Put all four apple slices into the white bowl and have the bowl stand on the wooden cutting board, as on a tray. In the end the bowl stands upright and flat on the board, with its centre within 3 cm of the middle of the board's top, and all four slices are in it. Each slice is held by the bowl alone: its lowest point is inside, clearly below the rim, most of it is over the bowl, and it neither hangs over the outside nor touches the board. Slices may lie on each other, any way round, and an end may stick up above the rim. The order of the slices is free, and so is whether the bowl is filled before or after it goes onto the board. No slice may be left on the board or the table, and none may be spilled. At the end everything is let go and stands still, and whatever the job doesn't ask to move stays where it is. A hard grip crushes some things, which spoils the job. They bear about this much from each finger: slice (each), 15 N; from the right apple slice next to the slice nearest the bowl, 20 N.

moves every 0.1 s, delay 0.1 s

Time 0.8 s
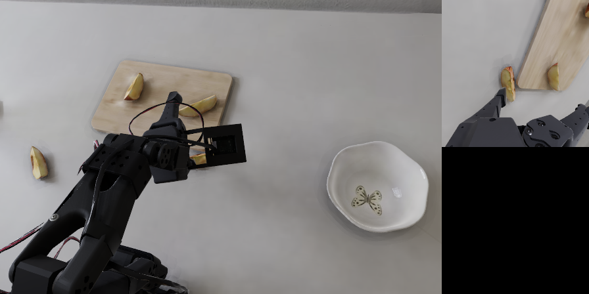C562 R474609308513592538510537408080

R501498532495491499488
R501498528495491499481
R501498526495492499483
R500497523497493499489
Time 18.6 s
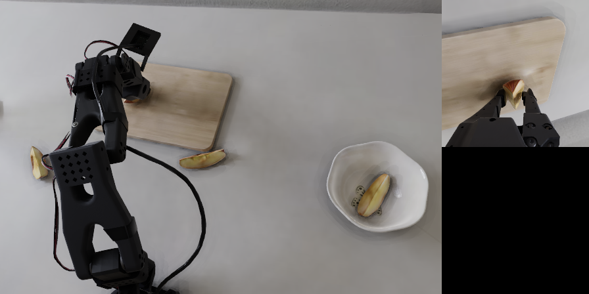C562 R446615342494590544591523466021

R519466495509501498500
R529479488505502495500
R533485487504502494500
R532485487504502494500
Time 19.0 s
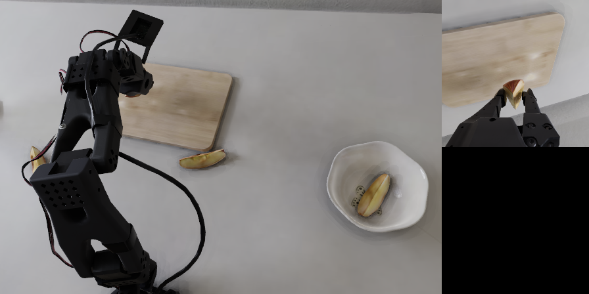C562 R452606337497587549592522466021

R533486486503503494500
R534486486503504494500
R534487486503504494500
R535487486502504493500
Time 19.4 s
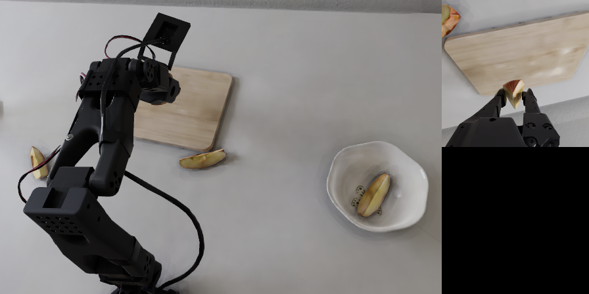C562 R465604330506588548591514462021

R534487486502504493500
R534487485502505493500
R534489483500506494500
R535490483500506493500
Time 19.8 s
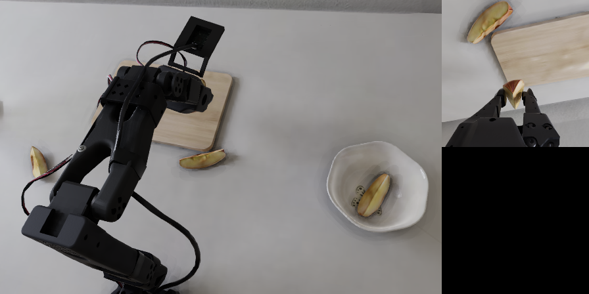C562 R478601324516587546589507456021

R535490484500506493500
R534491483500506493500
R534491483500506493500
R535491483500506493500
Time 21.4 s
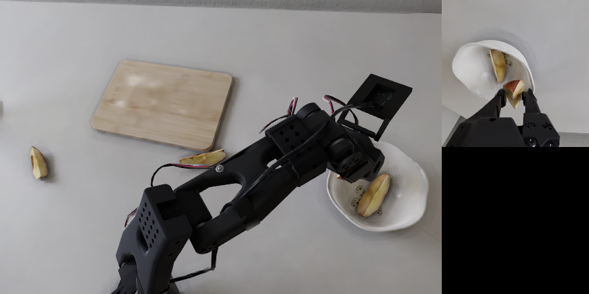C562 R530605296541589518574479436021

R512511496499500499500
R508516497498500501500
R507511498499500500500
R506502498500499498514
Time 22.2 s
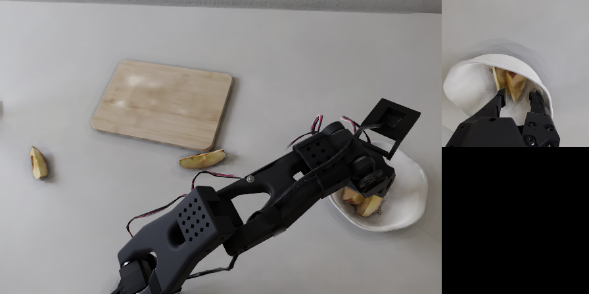C562 R534614294535592514575481437030

R504491500501499496500
R503487500502500496500
R503482499502500495500
R502477499503500494500
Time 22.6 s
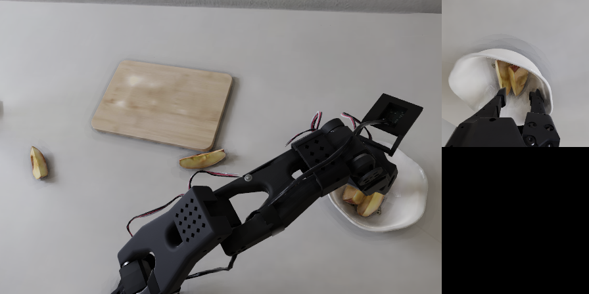C562 R534611295539591515575479437030

R501474499503500493500
R500477499502500495509
R500482499501500497509
R501489498501501498506
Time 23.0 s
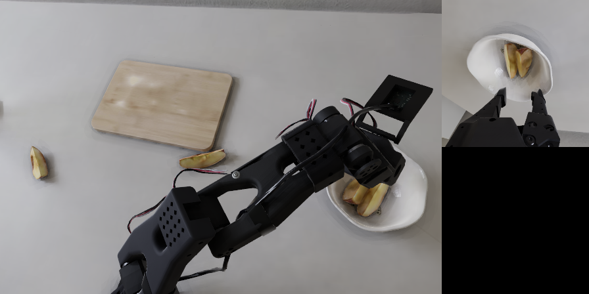C562 R534602295545588518573476436035

R502494499
R501498499
R501498499
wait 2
R500499501500499500500
R496501508500498501500
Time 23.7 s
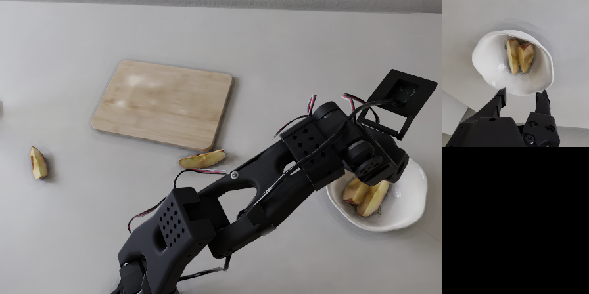C562 R535600294546587519573475436039

R490500517501496501500
R484502525501493502500
R477503533501491503500
R470504537501490504500
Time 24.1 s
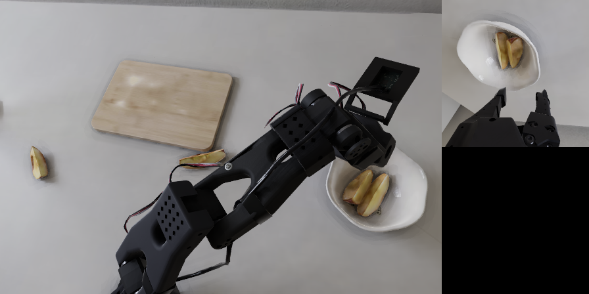C562 R531600301544587522577476441039

R464505541501489505500
R457505543501487505500
R450505542501486506500
R443506540500485506500
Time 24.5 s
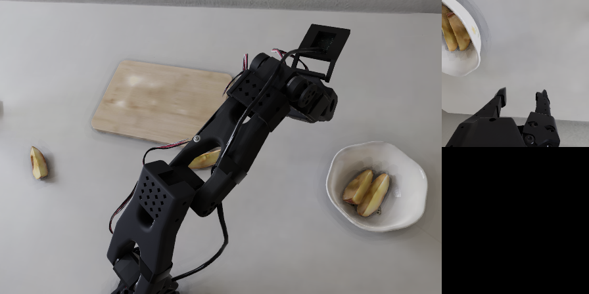C562 R515602318533589530587483455039

R437505536499485507500
R431506530498484507500
R428506524499484506500
R424505518498483506500
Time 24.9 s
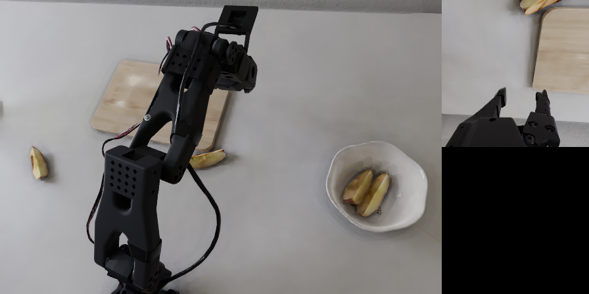C562 R488605332517592535597491476039

R423505510497483506500
R423504502496483506500
R426504494496484505500
R428504487496484505500
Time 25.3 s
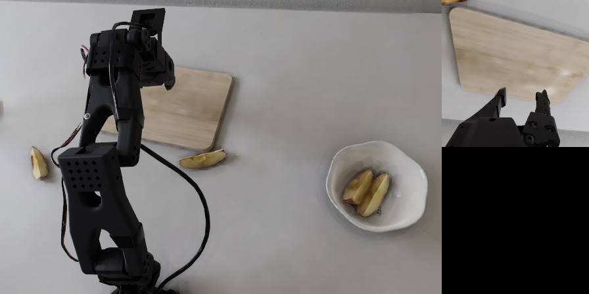C562 R457607335501594533600499500039

R432504481495485504500
R438503476495486503500
R444502473496486503500
R450501470495487502500
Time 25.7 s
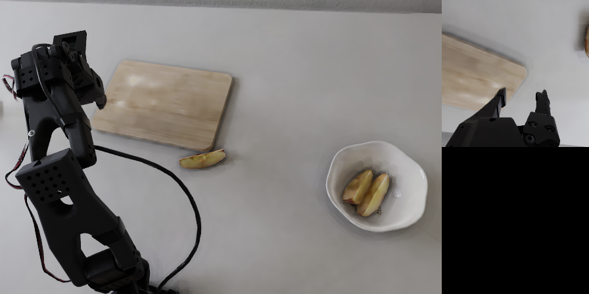C562 R429608327489596527597505522039

R458501470495489501500
R465501472496490501500
R471501474497492501500
R478500478498493501500
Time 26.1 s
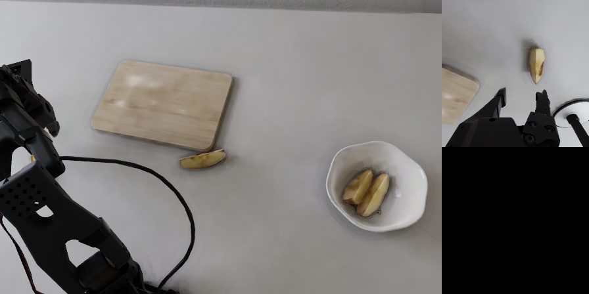C562 R413609316483597519593509537039

R485500483498495501500
R491500490
R496499495
R498500498
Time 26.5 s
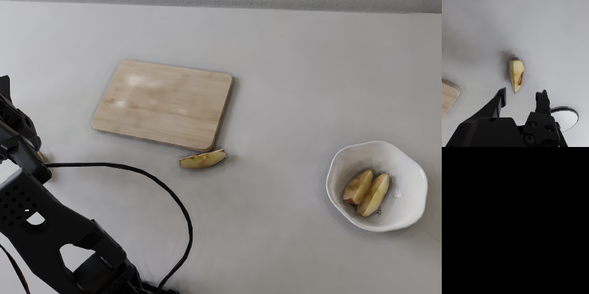C562 R408609310482597516590510542039

R498500498
R499500498
R499500498
R498500498
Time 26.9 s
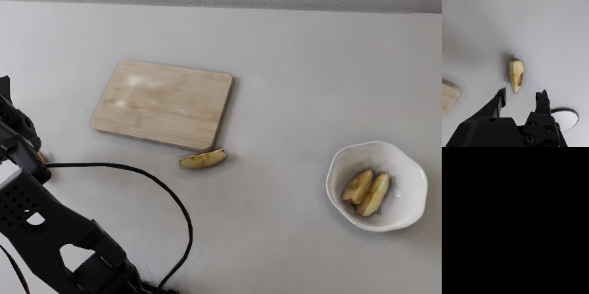C562 R408609310483597515590510541039

R498499499
hold
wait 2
R499510500498499498500
R499518501496500496500
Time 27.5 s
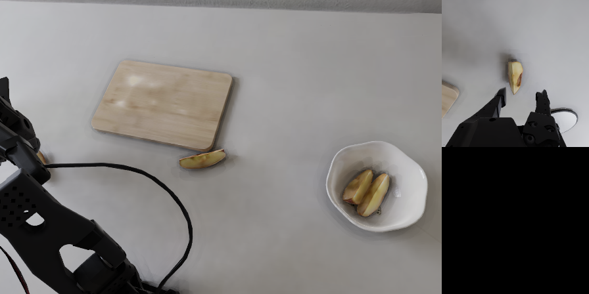C562 R407609309483597515590510542039

R499514501496500497500
R499509501498500498500
R500511500
R500513499498500498500
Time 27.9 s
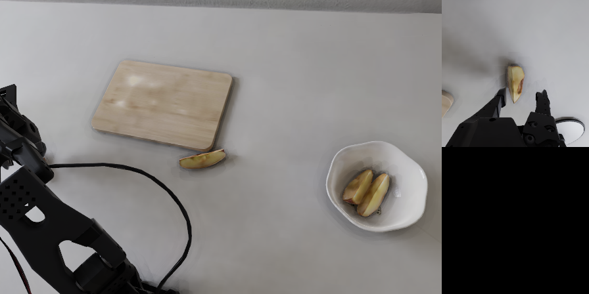C562 R407615310486598511591508541039

R500508500
R501508500
R500507500499500499500
R501508500
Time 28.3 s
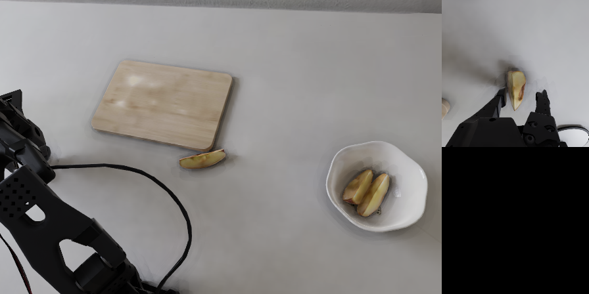C562 R407618310487599510591508541039

R501509499498500498500
R500508500
R500505501
R501504500499500499495
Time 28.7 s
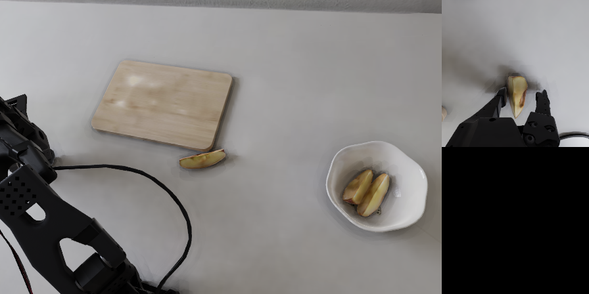C562 R407620310489599508591507541039

R501504499499500499495
R501504499499500499493
R501504499499500499493
R501503499499500499493
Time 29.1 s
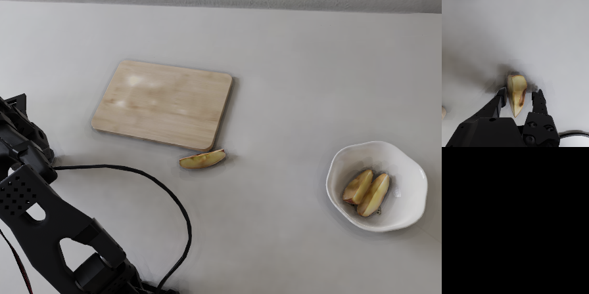C562 R407620310488599509591507541032

R501503499499500499493
R501502499499500499493
R501502499499500499493
R501502499499500499493
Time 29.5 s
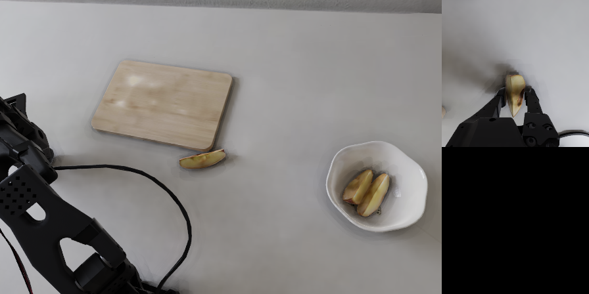C562 R406620310488599509591507541023

R501501500499500500493
R501501500499500499495
R501501500499500500495
R501501500500500500507
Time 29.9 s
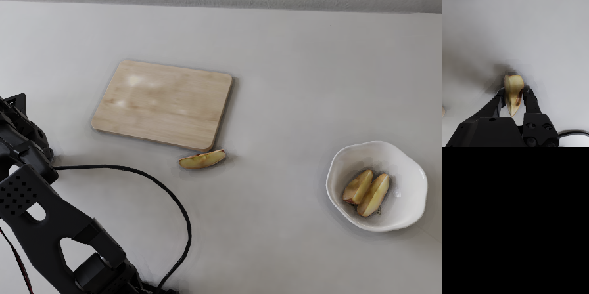C562 R406620310488599509591507541022

R501501499
R501501499
R501501499
hold
R500490500501500501500
R500480499503500503500
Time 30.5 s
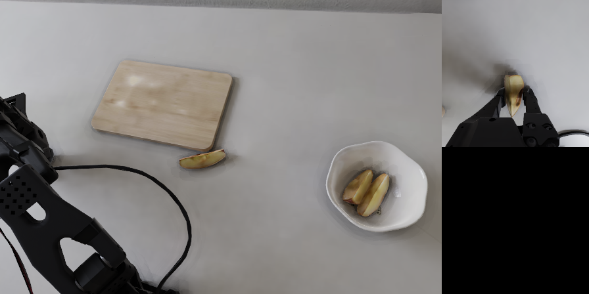C562 R406620310488599509591507541022

R505468500506500505500
R509460502509501508500
R520472501509502506500
R530486498506504503500
